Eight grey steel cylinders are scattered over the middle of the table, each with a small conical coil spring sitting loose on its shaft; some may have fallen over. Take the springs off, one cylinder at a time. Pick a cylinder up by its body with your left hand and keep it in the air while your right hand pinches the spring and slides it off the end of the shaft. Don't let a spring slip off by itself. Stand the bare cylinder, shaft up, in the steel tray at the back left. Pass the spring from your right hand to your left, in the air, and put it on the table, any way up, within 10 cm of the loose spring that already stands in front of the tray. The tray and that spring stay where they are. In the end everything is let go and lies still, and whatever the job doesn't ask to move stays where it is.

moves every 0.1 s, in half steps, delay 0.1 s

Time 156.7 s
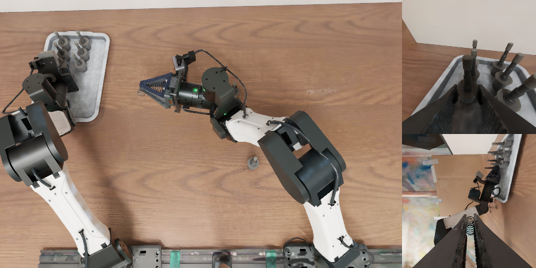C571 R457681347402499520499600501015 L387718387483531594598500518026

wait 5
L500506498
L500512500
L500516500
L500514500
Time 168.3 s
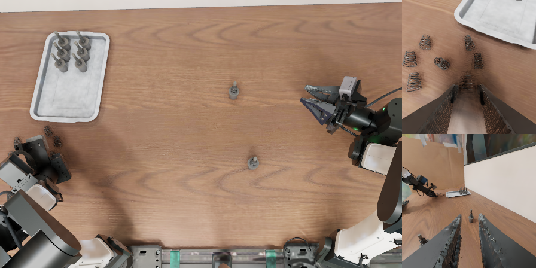C571 R553679339411500546546499589031 L391724313478576561594500535030

L496386512513512506500
L537372539525522509500
L579380557533528510500
L630418558530532502500
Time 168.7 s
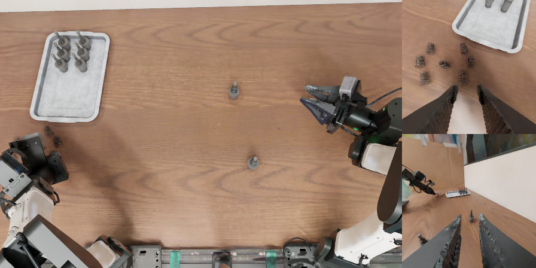C571 R553679339411500546546499589031 L397709315481572567596501527030

L655454547525530493500
L660478540521524491500
L652478540521518491500
L644482537517512492500
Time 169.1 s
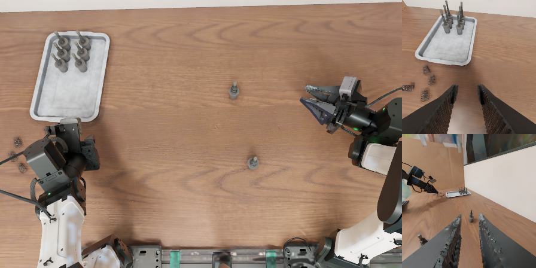C571 R553679339411500546546499589031 L426703324499562579600498503030

L638486537515508492500
L632490536515506492506
L628496535515504494506
L627506533511504495507
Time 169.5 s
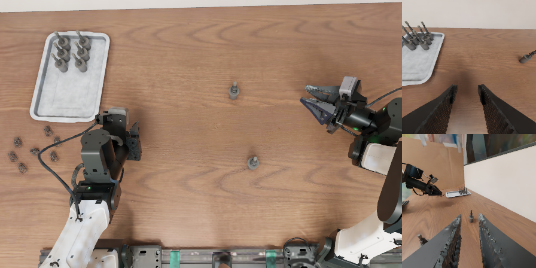C571 R553679339411500546546499589031 L454700332514552585599496486036

L626510535511504495500
L627504545515506496505
L632492556519508496500
L635492564521510497505
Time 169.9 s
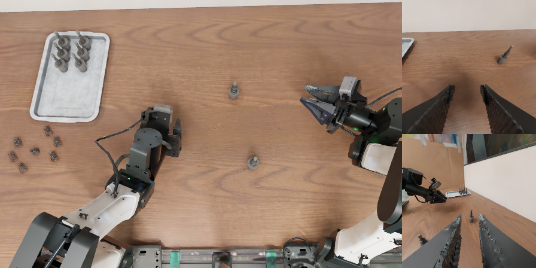C571 R553679339411500546546499589031 L476704336523547585597496476042

L637498565521512497500
L629514564521512497500
L623522563520514499500
L594532555516512500500
